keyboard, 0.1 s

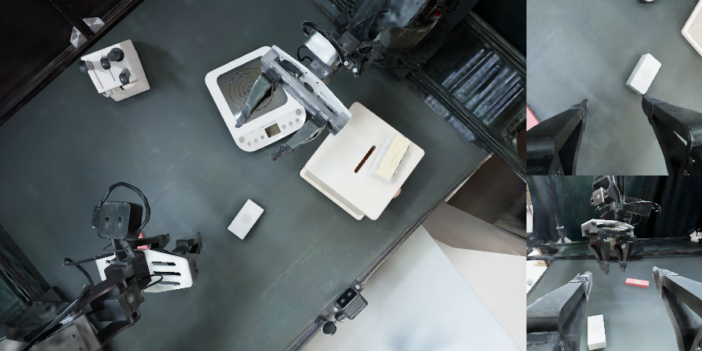R -7 495 120, -69 -6 -72, -72 1 69, 58. L -137 601 -24, 30 84 45, 94 -34 0, 55. Camera 717, 0 99 13, 100 0 0

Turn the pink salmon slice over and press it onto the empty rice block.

R> a1 L> a11 f2 s6 k3 q2 j1
